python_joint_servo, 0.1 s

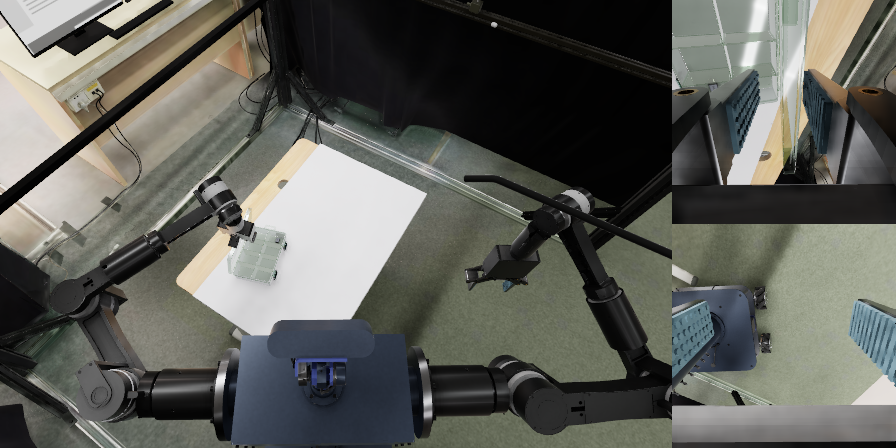R joints 30 4 -114 106 117 34, 275 -431 288, -1 1 -100, -4 -100 -1, 84. L joints -8 52 -91 105 -90 -37, 504 273 167, 34 15 -93, 23 94 24, 30. Camera -106 -17 1291, 50 -1 -87, -1 -100 1
right.servo_j([0.528, 0.064, -1.983, 1.848, 2.041, 0.590])
right.gripper.move(0.084)
left.servo_j([-0.140, 0.911, -1.594, 1.826, -1.570, -0.645])
left.gripper.move(0.030)

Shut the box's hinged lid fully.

right.servo_j([0.528, 0.055, -1.992, 1.848, 2.041, 0.592])
left.servo_j([-0.126, 1.000, -1.566, 1.886, -1.617, -0.692])
left.gripper.move(0.032)
